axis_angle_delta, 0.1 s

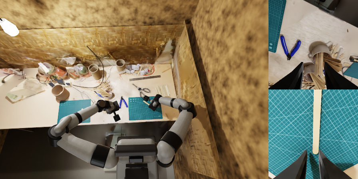R 374 -156 27, 5 8 -100, 80 -60 0, 19. L 311 175 176, 8 3 -100, -43 90 -1, 34. Camera -12 -2 1251, 42 1 -91, -2 -100 -2

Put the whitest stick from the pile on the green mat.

right position: 2.1 -3.1 1.9; rotation: -0.09 0.01 -1.00 9.6; gripper: 2.0
left position: 0.0 0.0 0.0; rotation: -0.25 -0.97 -0.01 0.1; gripper: 3.4
